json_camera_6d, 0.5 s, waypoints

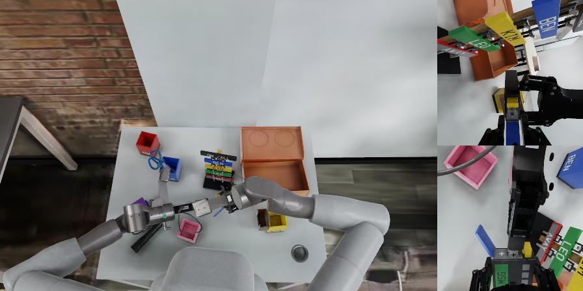R 27 185 1127, -22 23 95, -28 -95 16, 56. L -21 196 1113, 93 -13 34, 30 -26 -92, 22. Camera 1214, 0 -45 -89
{"right": {"position": [0.027, 0.185, 1.127], "rotation": [-0.935, 0.232, -0.270, -0.282, -0.945, 0.164], "gripper": 0.056}, "left": {"position": [-0.021, 0.196, 1.113], "rotation": [-0.209, -0.956, 0.205, 0.303, -0.263, -0.916], "gripper": 0.022}}

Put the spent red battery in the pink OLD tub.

{"right": {"position": [0.027, 0.185, 1.127], "rotation": [-0.934, 0.233, -0.270, -0.283, -0.945, 0.164], "gripper": 0.015}, "left": {"position": [-0.005, 0.194, 1.119], "rotation": [-0.209, -0.956, 0.208, 0.299, -0.265, -0.917], "gripper": 0.024}}
